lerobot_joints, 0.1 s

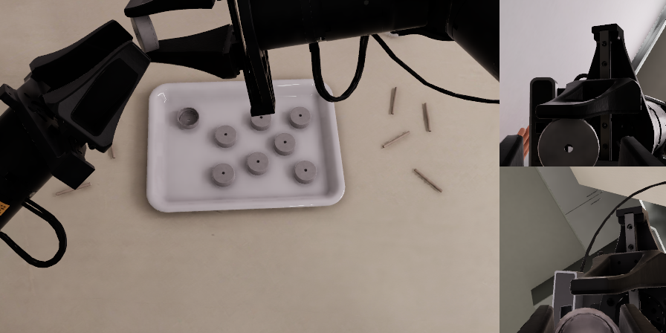R joints 30 103 -84 82 64 21, 277 74 353, -8 97 -23, -47 -24 -85, 28. L joints -32 68 -21 17 -66 -45, 257 97 350, 64 -67 37, -75 -43 50, 46. Camera 6 -1 696, 42 -1 -91, 4 -100 3
{"right_j1.pos": 29.9, "right_j2.pos": 103.1, "right_j3.pos": -83.5, "right_j4.pos": 82.4, "right_j5.pos": 63.9, "right_j6.pos": 21.1, "right_grip.pos": 29, "left_j1.pos": -32.3, "left_j2.pos": 68.2, "left_j3.pos": -20.8, "left_j4.pos": 16.8, "left_j5.pos": -65.9, "left_j6.pos": -44.6, "left_grip.pos": 46}

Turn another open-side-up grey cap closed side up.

{"right_j1.pos": 29.9, "right_j2.pos": 103.1, "right_j3.pos": -83.5, "right_j4.pos": 82.4, "right_j5.pos": 63.9, "right_j6.pos": 21.1, "right_grip.pos": 18, "left_j1.pos": -33.6, "left_j2.pos": 70.3, "left_j3.pos": -23.3, "left_j4.pos": 15.3, "left_j5.pos": -65.0, "left_j6.pos": -43.6, "left_grip.pos": 43}
